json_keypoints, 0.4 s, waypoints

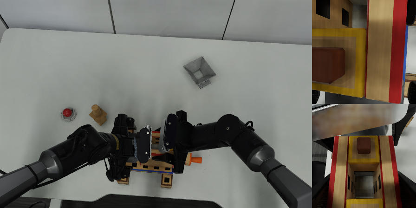R 250 -1 174, 0 72 -70, 100 0 0, 63. L 248 75 134, 26 -27 -93, -96 0 -26, 98. Camera 28 -14 943, 40 4 -92, 9 -100 0
{"right": {"points": [249.6, -86.5, 257.6, 208.3, -0.7, 173.6, 291.4, -0.7, 173.9]}, "left": {"points": [217.7, 107.4, 245.6, 191.3, 75.1, 118.4, 305.5, 75.3, 149.8]}}

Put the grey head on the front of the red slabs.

{"right": {"points": [249.9, -86.7, 259.6, 230.0, -0.9, 175.5, 271.6, -0.9, 176.0]}, "left": {"points": [208.1, 137.5, 304.8, 186.1, 100.3, 178.0, 300.2, 108.7, 211.8]}}
